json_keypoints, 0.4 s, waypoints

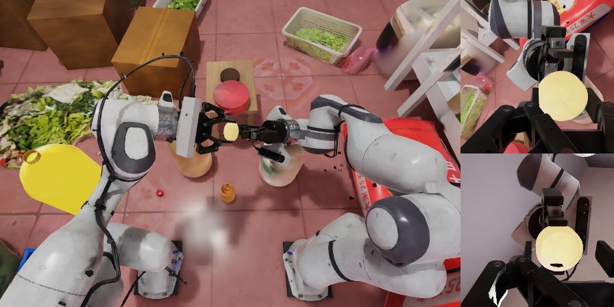R 293 -12 508, -30 85 44, -59 -52 61, 72. L 294 4 512, 21 -84 -50, -78 16 -60, 53. Camera -83 -12 1107, 46 2 -89, 1 -100 -2
{"right": {"points": [328.0, -113.9, 454.5, 319.9, 11.9, 479.6, 265.3, -36.3, 535.6]}, "left": {"points": [268.3, 105.3, 572.0, 265.6, 10.2, 490.3, 322.5, -1.3, 534.1]}}

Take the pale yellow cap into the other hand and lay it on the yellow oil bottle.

{"right": {"points": [334.5, -88.3, 447.1, 316.3, 38.8, 455.1, 266.6, -5.8, 518.7]}, "left": {"points": [255.6, 183.4, 603.7, 267.1, 91.9, 525.1, 294.0, 86.2, 542.5]}}
